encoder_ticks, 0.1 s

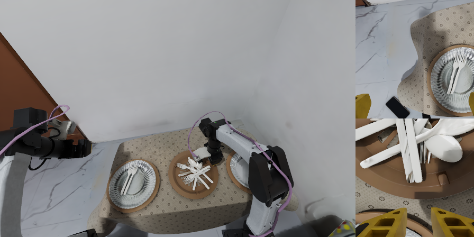R joints 19 107 85 -71 2 -86, 318 -206 91, -5 -4 -100, 97 26 -6, 23. L joints 13 78 98 -83 5 10, 279 360 303, 47 2 -88, 2 -100 -1, 94. Camera -47 -26 795, 69 -2 -73, -5 -100 -2
2264,3268,3015,1241,2066,1073,23,2195,2933,3163,1106,2105,2167,94

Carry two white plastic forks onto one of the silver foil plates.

2287,3232,2988,1261,2053,990,22,2195,2933,3163,1106,2105,2167,94
